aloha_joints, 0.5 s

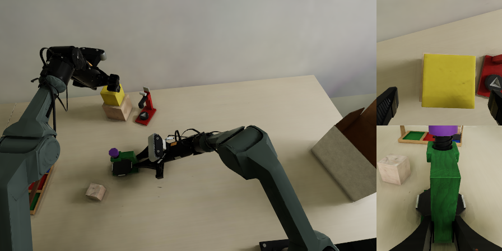R joints 30 148 -83 -77 -59 33, 343 110 36, -4 94 -34, 100 4 0, 22. L joints -7 141 -138 -4 68 8, 580 212 170, 42 -11 -90, -26 -96 -1, 91. Camera 4 -34 723, 57 -5 -82, -9 -100 0
[-0.121, 2.469, -2.414, -0.067, 1.179, 0.147, 0.91, 0.528, 2.580, -1.445, -1.340, -1.026, 0.579, 0.22]

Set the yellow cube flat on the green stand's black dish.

[-0.130, 2.471, -2.316, -0.072, 1.076, 0.153, 0.92, 0.528, 2.580, -1.445, -1.340, -1.026, 0.579, 0.08]
